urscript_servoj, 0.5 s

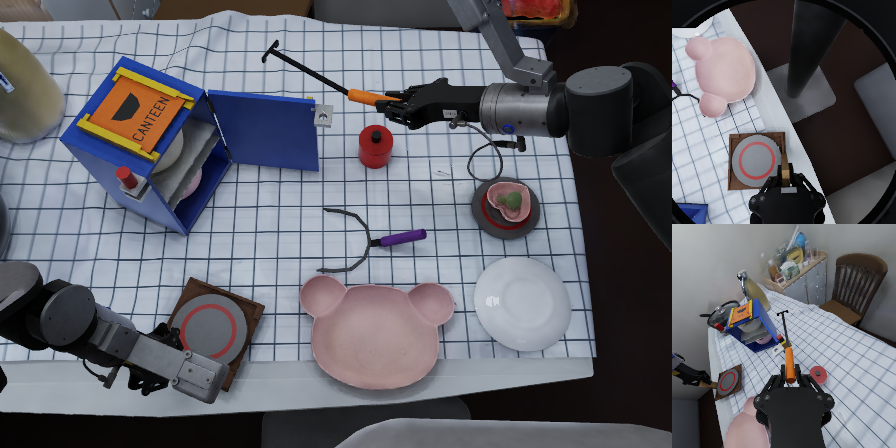R joints 44 36 -42 -93 66 51 12, 526 -3 252, 39 75 -53, 73 -61 -32, 17. L joints 71 86 -40 -123 1 3 -63, 214 288 88, -9 -24 -97, -93 38 -1, 12. Camera 116 73 856, 37 -1 -93, -1 -100 0
servoj([0.7632, 0.6224, -0.7350, -1.6246, 1.1432, 0.8921, 0.2020]) # right
rq_move(194) # right
servoj([1.2363, 1.4948, -0.6950, -2.1439, 0.0103, 0.0510, -1.1075]) # left
rq_move(212) # left

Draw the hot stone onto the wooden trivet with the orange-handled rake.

servoj([0.7745, 0.5862, -0.8837, -1.1914, 0.9436, 0.5688, 0.4731]) # right
rq_move(255) # right
servoj([1.2548, 1.4779, -0.6774, -2.1484, 0.0362, 0.0419, -1.0944]) # left
rq_move(255) # left
